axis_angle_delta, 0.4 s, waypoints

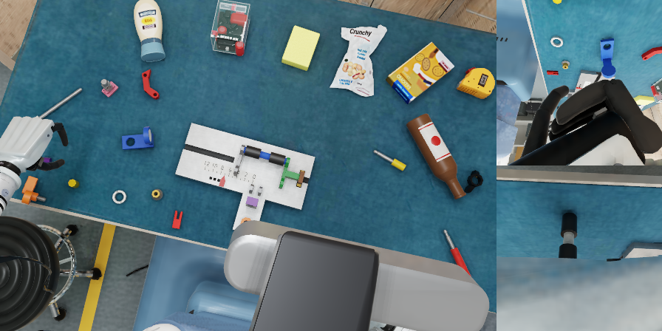R 223 -223 115, 65 2 -76, -2 100 0, 41, tips -31 74 137, -36 129 136, -30 80 72, -46 83 67, -64 89 60. L 325 420 189, 6 -57 -82, 99 11 -1, 27, tips 34 79 134, 39 122 132, 32 81 71, 49 85 65, 65 90 57. Camera 194 1 1125, 19 4 -98, 20 -98 0

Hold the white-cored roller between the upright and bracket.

right position: 2.3 -1.1 0.0; rotation: 0.83 0.56 0.00 0.2; gripper: 4.7; thumb: 0.0 0.0 0.0; index: 0.0 0.0 0.0
left position: -0.1 0.1 0.0; rotation: -0.01 -0.73 0.68 0.1; gripper: 3.0; thumb: 0.0 0.1 0.0; index: 0.0 -0.1 0.0
